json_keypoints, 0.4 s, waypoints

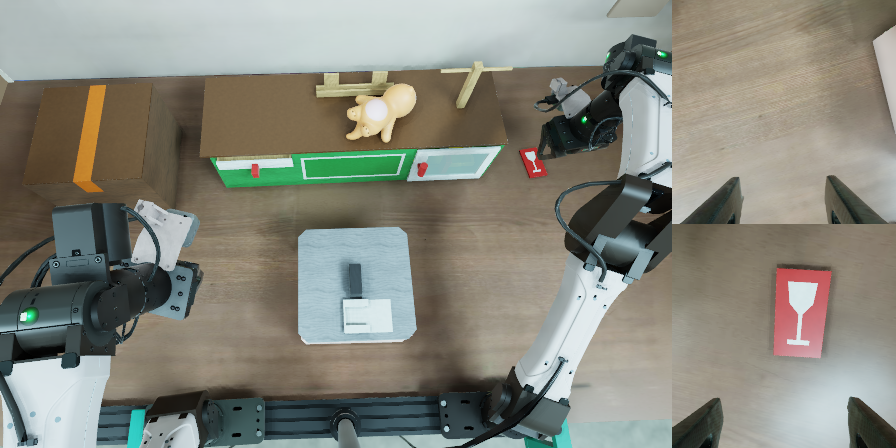R 468 -422 98, 8 5 -100, 19 -98 -3, 56. L 210 243 216, 37 -11 -92, -26 -97 2, 39. Camera 68 28 791, 35 -1 -94, -3 -100 0
{"right": {"points": [458.7, -426.9, 217.5, 460.9, -384.4, 99.1, 475.3, -458.6, 96.9]}, "left": {"points": [166.3, 256.4, 327.0, 202.7, 214.2, 216.7, 218.0, 271.2, 215.8]}}

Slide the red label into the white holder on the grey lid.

{"right": {"points": [470.3, -428.6, 200.2, 467.9, -390.4, 80.3, 480.0, -465.7, 80.3]}, "left": {"points": [159.3, 274.9, 334.4, 201.6, 224.7, 229.6, 224.2, 280.5, 229.2]}}
